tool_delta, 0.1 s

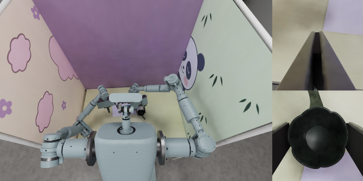R 53 1265 481, 17 90 -39, -92 1 -38, 66. L -242 1224 482, 5 98 -20, 96 0 27, 0. Camera 1332, 0 87 49, 100 0 0

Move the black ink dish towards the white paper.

R515553508492501516469 L500500500
